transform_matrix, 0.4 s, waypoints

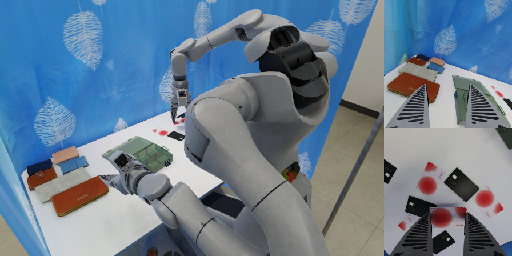R 569 -164 56, 7 -8 -99, 52 85 -4, 79. L 350 298 159, 92 0 -40, 13 -95 29, 94. Camera -309 504 756, 63 -53 -56, -64 -77 0
right matrix: -0.851 0.521 0.065 0.569 0.516 0.852 -0.083 -0.164 -0.099 -0.037 -0.994 0.056; gripper: 0.079
left matrix: 0.378 0.126 0.917 0.350 0.319 -0.948 -0.001 0.298 0.869 0.293 -0.399 0.159; gripper: 0.094

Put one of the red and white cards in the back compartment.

right matrix: -0.960 0.262 0.096 0.526 0.259 0.965 -0.043 -0.023 -0.104 -0.017 -0.994 0.069; gripper: 0.073
left matrix: 0.378 0.126 0.917 0.350 0.319 -0.948 -0.002 0.298 0.869 0.293 -0.399 0.159; gripper: 0.095
